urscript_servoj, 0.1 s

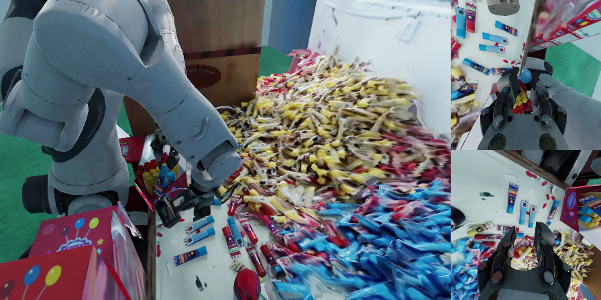R joints 62 -58 -94 -117 -129 6 -41, 255 -303 179, -26 16 -95, -29 93 23, 37. L joints -32 -87 31 -109 -42 -2 -22, 202 -147 245, -25 -54 -80, -89 -19 41, 22. Camera 213 -747 735, 24 76 -60, 95 -30 0
servoj([1.0784, -1.0202, -1.6433, -2.0425, -2.2493, 0.1124, -0.7129]) # right
rq_move(177) # right
servoj([-0.5512, -1.5098, 0.5478, -1.9033, -0.7389, -0.0381, -0.3838]) # left
rq_move(207) # left

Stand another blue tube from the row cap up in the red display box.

servoj([0.9657, -1.0431, -1.6232, -2.0075, -2.2011, 0.0177, -0.6798]) # right
rq_move(176) # right
servoj([-0.5999, -1.4975, 0.5724, -2.0090, -0.6544, 0.0014, -0.3340]) # left
rq_move(230) # left
